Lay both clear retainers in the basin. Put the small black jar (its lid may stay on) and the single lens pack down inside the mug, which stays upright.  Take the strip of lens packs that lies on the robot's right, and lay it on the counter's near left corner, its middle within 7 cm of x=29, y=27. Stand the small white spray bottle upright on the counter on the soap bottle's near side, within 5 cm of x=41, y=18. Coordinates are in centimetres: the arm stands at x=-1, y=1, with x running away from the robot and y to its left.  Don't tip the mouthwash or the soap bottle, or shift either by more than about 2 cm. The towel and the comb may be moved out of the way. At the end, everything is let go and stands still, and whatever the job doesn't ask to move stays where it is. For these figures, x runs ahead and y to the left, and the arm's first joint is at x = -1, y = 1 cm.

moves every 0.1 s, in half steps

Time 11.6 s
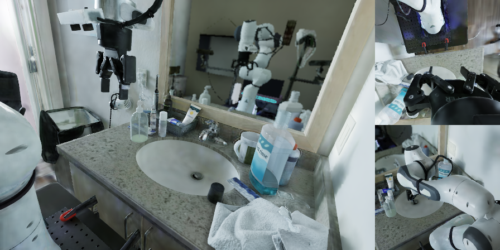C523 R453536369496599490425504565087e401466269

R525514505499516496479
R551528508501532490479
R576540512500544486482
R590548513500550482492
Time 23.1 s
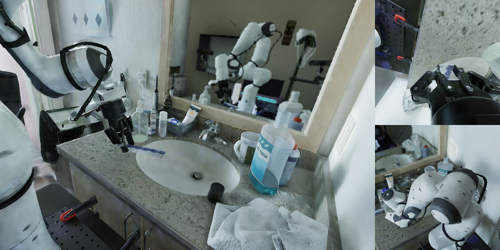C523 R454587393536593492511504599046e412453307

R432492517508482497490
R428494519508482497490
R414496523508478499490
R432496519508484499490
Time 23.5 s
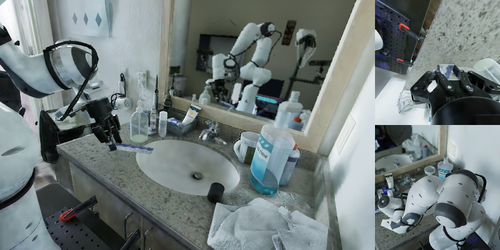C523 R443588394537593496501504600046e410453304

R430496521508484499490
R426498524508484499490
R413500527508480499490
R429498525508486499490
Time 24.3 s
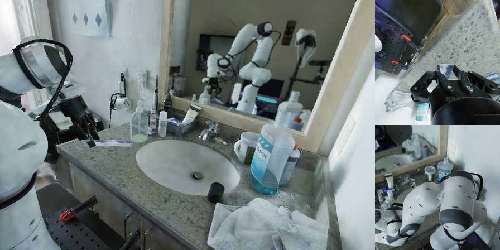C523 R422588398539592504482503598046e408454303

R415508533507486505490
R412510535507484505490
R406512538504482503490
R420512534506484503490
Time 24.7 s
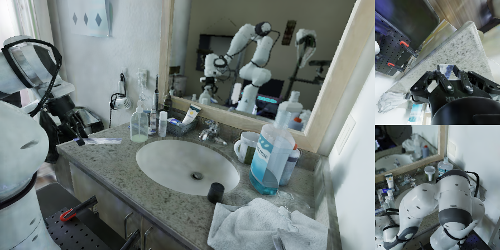C523 R411589400538592508474502596046e408454307

R434524533504490503490
R447532531504494503490
R455536530505498505490
R461536529505500505490
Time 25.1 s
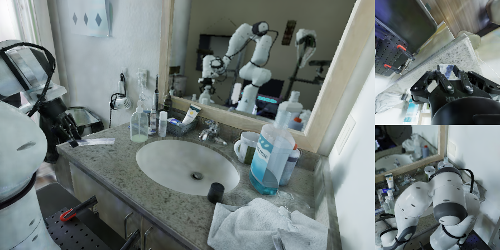C523 R405593402539592510470503595046e410453313

R465532529505500507490
R467528528505500507490
R469522526505500507490
R471518524505500507490
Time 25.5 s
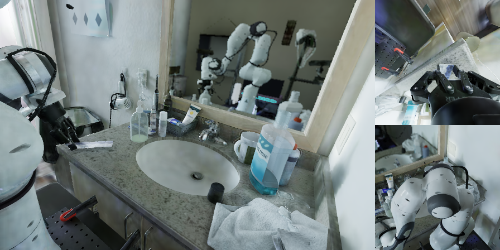C523 R402597403538592510469503595046e414454321

R475518521505500507490
R480518521505500505490
R484516518505502505490
R486512518505502505490
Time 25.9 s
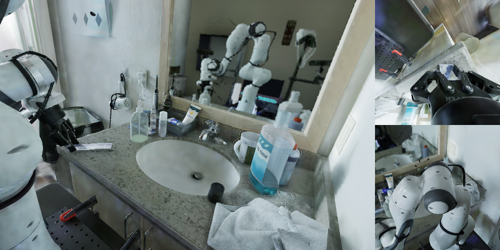C523 R401599403538592510469502595046e416454325

R486506516505502505490
R488502516
R490502513
R489502511
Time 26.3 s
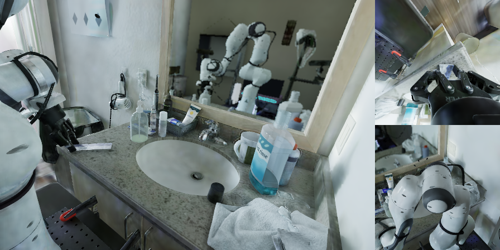C523 R401600404537592510469502595046e417454326

R489502511
R489502511502500504514
R489502509502500504513
R491502509502500504513
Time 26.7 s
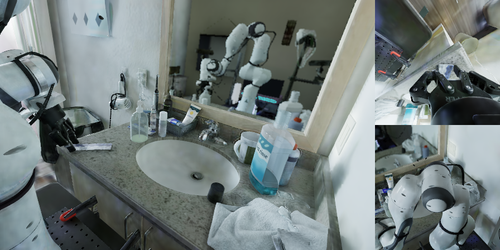C523 R400600405537592511470501595056e418454327

R495502507502500504507
R497500504
hold
hold
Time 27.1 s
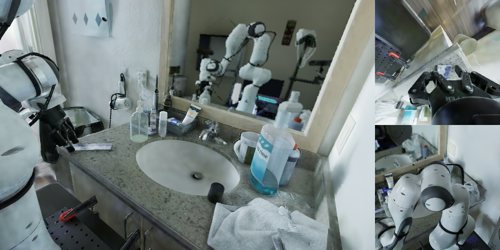C523 R399600406535593511470500595059e418455328

hold
hold
hold
hold
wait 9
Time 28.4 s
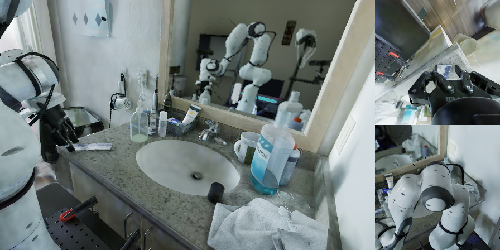C523 R399600406535593512470499595059e418454328

hold
hold
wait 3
R502478498498494500505
R503456496496488502505
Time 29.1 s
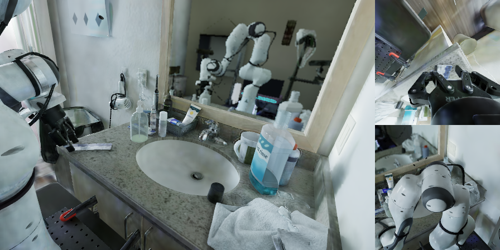C523 R399599405534593511469500595063e417454325

R507434493494484503500
R513418494496480501500
R548406494496468502500
R581402490493458505500
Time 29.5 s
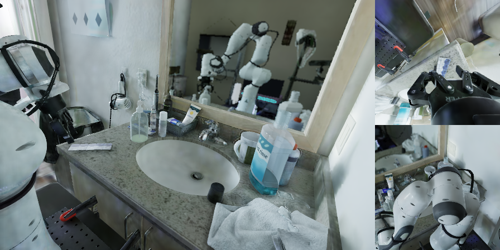C523 R401589405530595511459502591064e410453311

R601418487491456507500
R605436485491460507500
R598456481489462507500
R564476482491472507500
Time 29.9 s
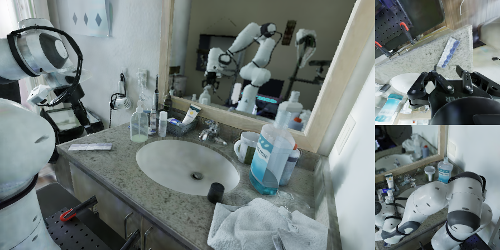C523 R417579405525596514443503582064e410454296

R560482482489472507500
R562482484487470510500
R575478486485466510500
R557484487487474510500
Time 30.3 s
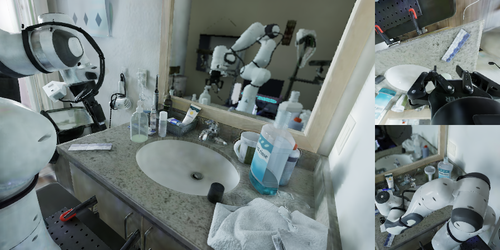C523 R428575405521597514432504574064e413454292

R559484484487474508500
R560482480485472508500
R572476479483468510500
R554482481485476510500
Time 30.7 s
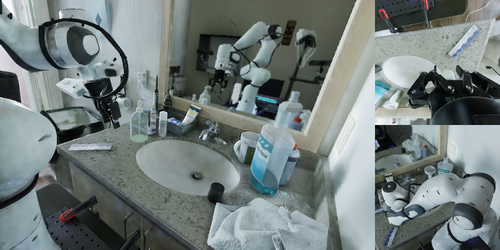C523 R439572404517598514424504564064e416454290

R557478487485474510500
R561476490483472510500
R574472493481468510500
R558480493485476510500
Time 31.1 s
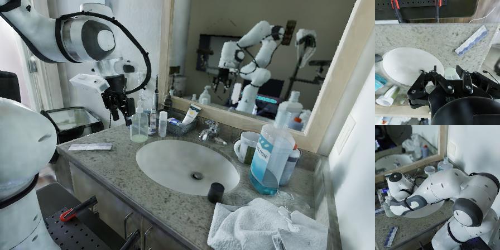C523 R448568403512598512416504554064e418454289

R563482502485476510500
R570486509483474510500
R583484518481470510500
R569492515483478508500
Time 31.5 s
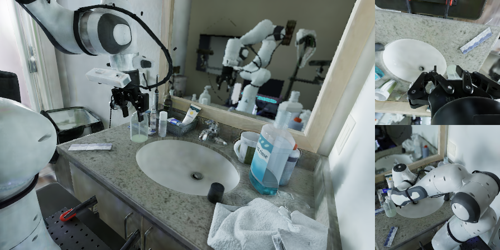C523 R458563404509599511410503544064e421454291

R570498529483480508500
R570502540481480508500
R579502548481478508500
R564506540483482508500
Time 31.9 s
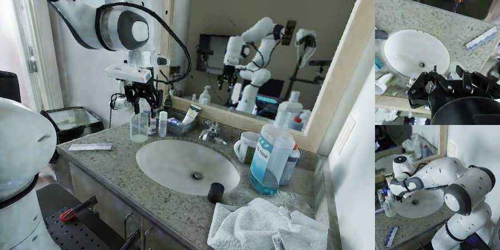C523 R467561409506599509406503535064e425452299

R563510548483484508500
R562512557485486508500
R567510568485484510500
R555512553485488508500
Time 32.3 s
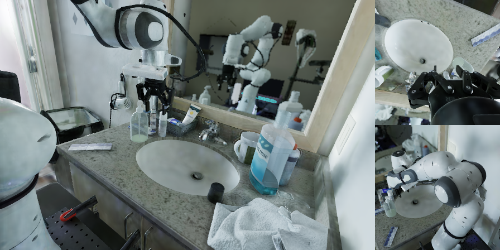C523 R475560417505600507404503529064e429452309

R552514562485488508500
R547518571487488508500
R547516585487488508500
R538518564487490508500
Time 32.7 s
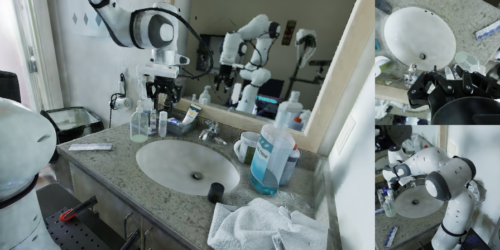C523 R481560427504600505403502524064e432453320

R523524570487492508500
R508528578489494507500
R497526585489494507500
R491526572489494507500
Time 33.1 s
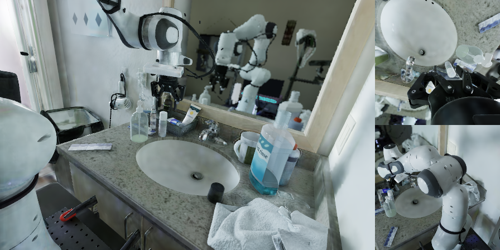C523 R482561437503600504403502523064e435455330

R486526564489496505500
R485526554491498505500
R484524548491498505500
R483522542491500505500
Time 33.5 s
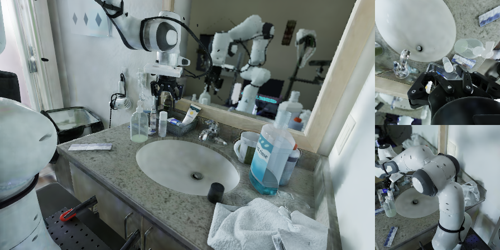C523 R481562445503600504402502520064e436458336

R484522536491502505500
R488522530491502505500
R489522524491502505500
R489522522491502505500
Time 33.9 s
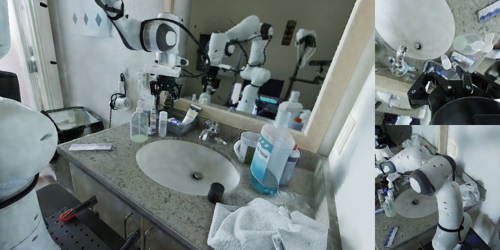C523 R479563449503600504402502520064e436459340

R488520520491502505500
R486520520491502505500
R490520515491502505500
R491520511491502505500
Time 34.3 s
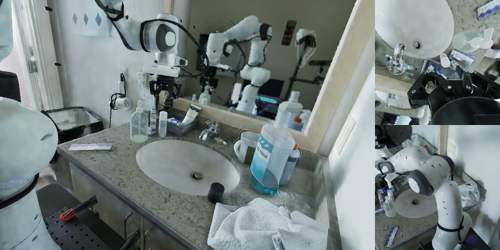C523 R478563451503600504402502520064e436460342

R495520505491502505500
R494518503491502505500
R494518501491502505500
R497516504493502505500
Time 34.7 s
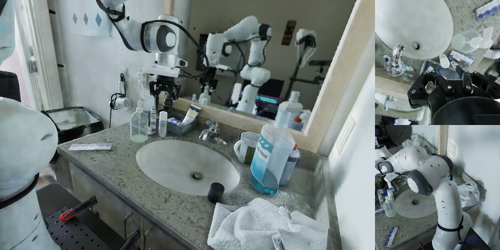C523 R478564451501600502402501521064e437460343

R499512504
R501506504
hold
hold
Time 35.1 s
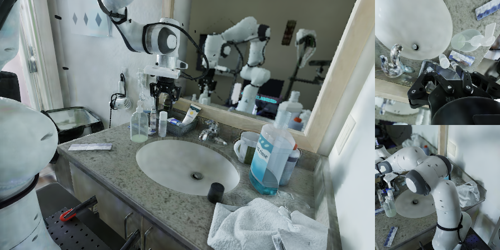C523 R477566452500600500402500521064e437462345

R499496496
R499498496
R499498496
R499498496
R499498496
R499498496
R499498496
R499498496
R499498496
R499498496
R499498496
R499500494
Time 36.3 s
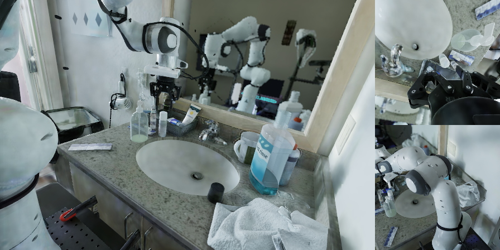C523 R477566452500600500402500521064e437462345

R499500494
R499502496
hold
hold
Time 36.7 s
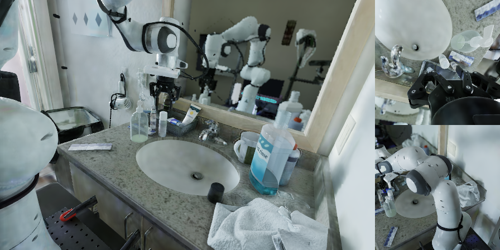C523 R477566451500600500402500521064e437461345

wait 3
R502526500
R500548498
R500564498
R502554504
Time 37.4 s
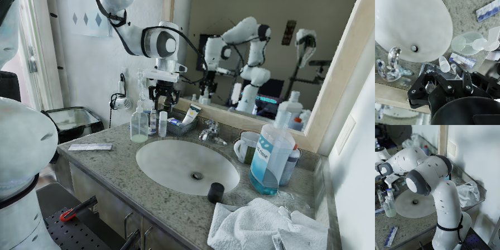C523 R477570450499600499402500521064e437462345

R503552508
R504546514
R504544514
R504540516
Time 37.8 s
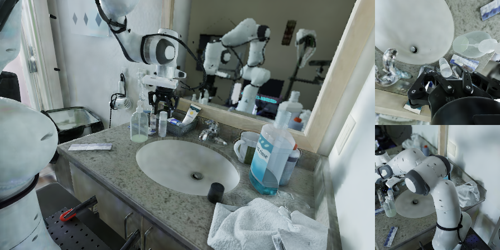C523 R477575449499600499402500522064e438462346

R504538516
R504534516
R504532516
R504532516
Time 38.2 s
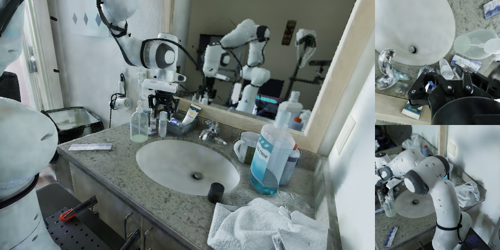C523 R477579449500600499402500522064e438463348

R504530516
R504524516
R504518516
R504514516
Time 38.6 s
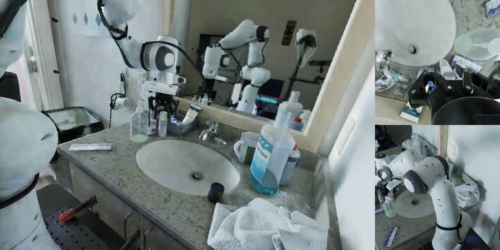C523 R477581449500600499402500522064e438464349

R504512516
R502512514
R501508510
R501504508
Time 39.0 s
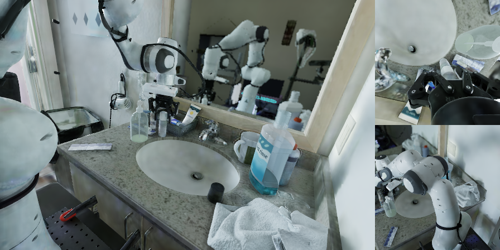C523 R477583450500600500402500522064e439464350

R503500506
R503496506
R502496502
hold
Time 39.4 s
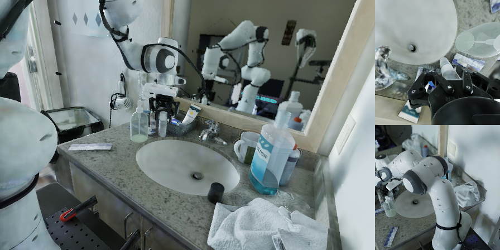C523 R477583451500600500402500521064e439465350

hold
hold
hold
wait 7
R498500498500500500460
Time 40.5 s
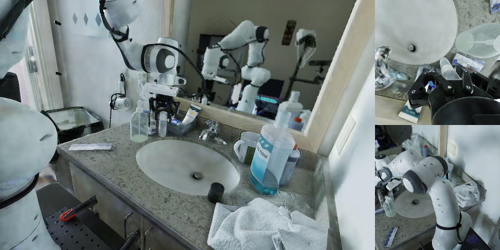C523 R477583451500600500402500521062e439465350

R498500498500500500460
R498500498500500500460
R498500498500500500460
R500500498500500500460
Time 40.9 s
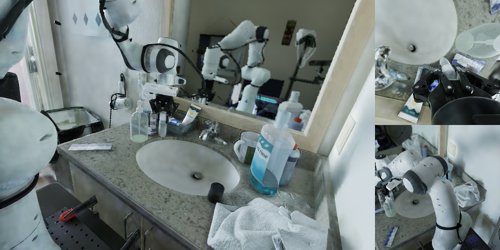C523 R477583451500600500402500521037e439465350

R500500498500500500463
R500500498500500500464
R500500498500500500464
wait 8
R515486478
R533472457
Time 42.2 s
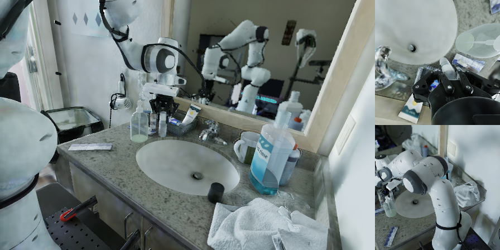C523 R478583450500600500402500521036e439464350

R549458439
R544458448
R528460434
R512468422
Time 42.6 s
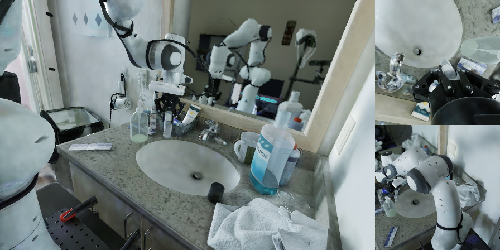C523 R484579442499600499402499521036e440462344

R504474407
R503478425
R498478422
R494480418503498496490
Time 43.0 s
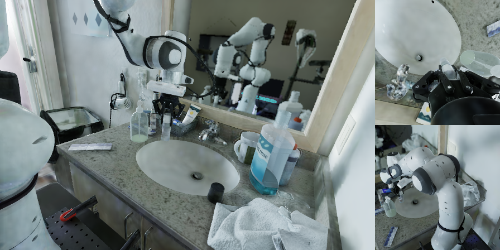C523 R483577431497600498402498522036e438458336

R490482408503498494490
R495484428505498493490
R487484429507498491490
R477484428507498491490
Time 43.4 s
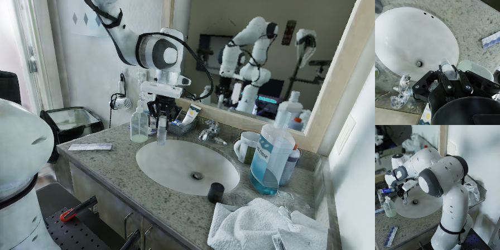C523 R480577419497600497402497521036e435454327

R470486421507498491490
R476486439507500493490
R466486442507500493490
R457486445507502491490
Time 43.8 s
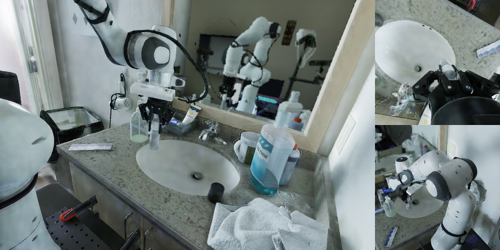C523 R474577409496600497402497520036e431452317

R446488440505502491490
R458488457507502491490
R445490483507502491490
R434492504507502491490
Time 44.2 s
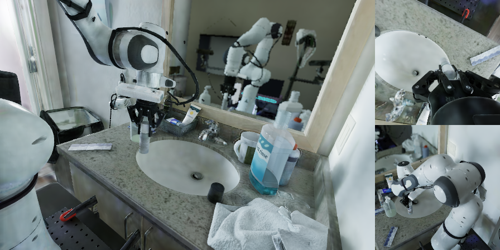C523 R466577402496600497402497520036e428452308

R420494518507502491490
R414498537507504491490
R418498551507504493490
R425498558507504495490
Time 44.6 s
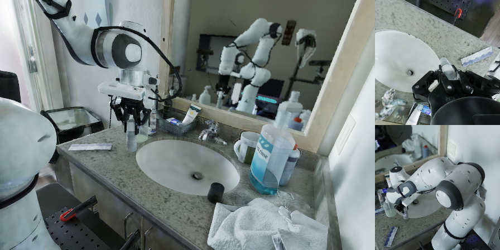C523 R453577405499600497402499519036e425452307

R444498553508504497490
R455504556506506497490
R465508557506506497490
R469512558504506498490
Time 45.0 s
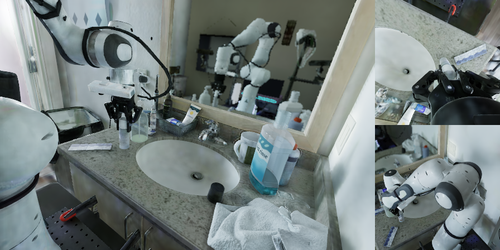C523 R446577408500600498402500519036e425452308

R473512556504504499490
R478508551504504499490
R488510546506504499490
R495512541506506499490
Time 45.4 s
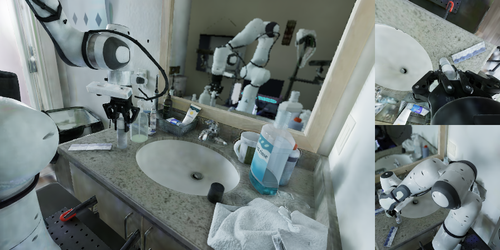C523 R443580411500600498402500519036e425452313

R499514538506506499490
R501512536504506499490
R500514534504504499490
R500514532506504497490
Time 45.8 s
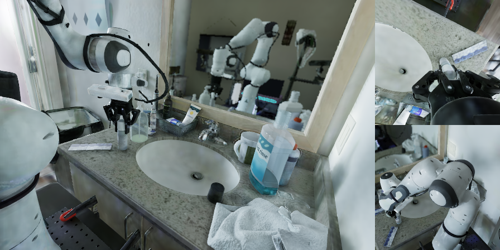C523 R443582412499600498402500519036e426452315

R500510532506504497490
R500506530506504497490
R499502526506504497490
R499502526504504498490
R499502526504504498490
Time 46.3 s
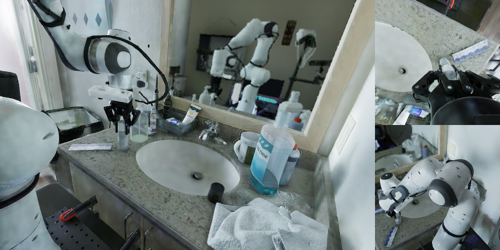C523 R443583413499600498402500519036e426452316

R499502526504504498490
R499502522504504498520
R500502516502502498520
R501502508502500498520
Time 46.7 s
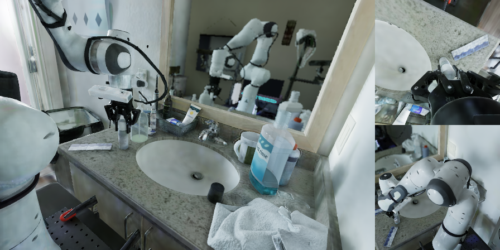C523 R442583416500600500402500521047e426452318

R504500503500500498513
R504498499500500500505
R504498498
R503498496
R503498496
R503498496
R503498496
R503498496
R501498496
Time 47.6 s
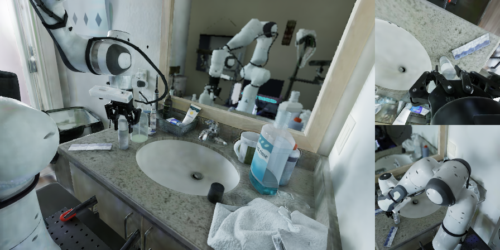C523 R443583417500600500402500522056e427452318

R499498496
R499498496
R499498496
R499498496
R499498496
R498498496
R498498496
R498498496
R498498496
R498498496
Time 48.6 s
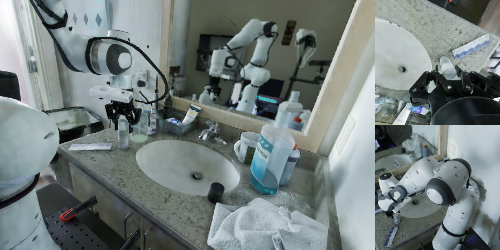C523 R443583416500600500402500521056e427452318

hold
hold
hold
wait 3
R498456500
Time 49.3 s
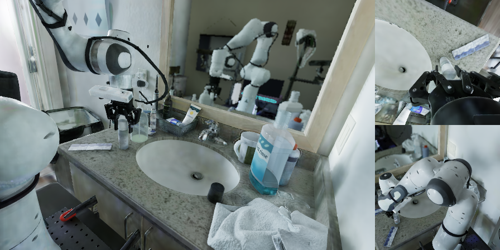C523 R443583416500600500402500521056e426452317

R500412500
R524394481502506500500
R547396460502512500500
R569430443502518498500
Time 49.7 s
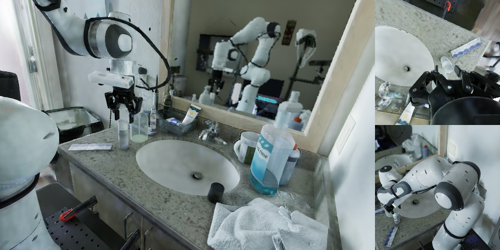C523 R446570413499600499403500524056e425452308

R580464433502522498500
R582490431502522498500
R584506433500522498514
R587510437499524496514
